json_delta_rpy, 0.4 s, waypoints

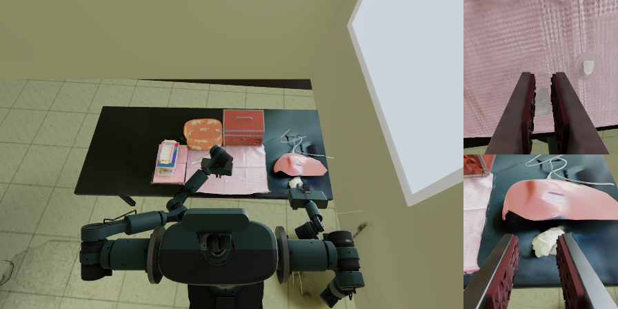R 340 -364 178, 79 0 -61, -2 -100 -3, 21. L 447 35 52, 0 -2 -100, -18 -98 2, 9. Camera -102 -40 1308, 48 0 -88, 1 -100 0

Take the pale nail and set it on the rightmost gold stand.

{"right": {"position": {"x": -0.4, "y": 0.6, "z": -0.9}, "rotation": {"roll": 0.1, "pitch": 0.0, "yaw": 0.3}}, "left": {"position": {"x": 0.3, "y": -3.6, "z": 4.6}, "rotation": {"roll": -0.1, "pitch": 0.0, "yaw": 3.8}, "grip": 0.04}}
